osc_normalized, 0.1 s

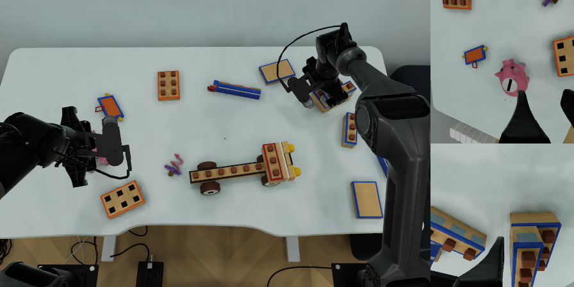R 497 -297 72, 11 -22 -97, 89 46 -1, 86. L 259 252 232, 35 -2 -94, -92 -17 -34, 42. Camera -3 6 854, 40 -1 -92, 0 -100 1

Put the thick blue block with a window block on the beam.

[0.000, 0.000, 0.000, 0.000, 0.000, 0.000, -0.70, 0.000, 0.000, 0.000, 0.000, 0.000, 0.000, 0.16]
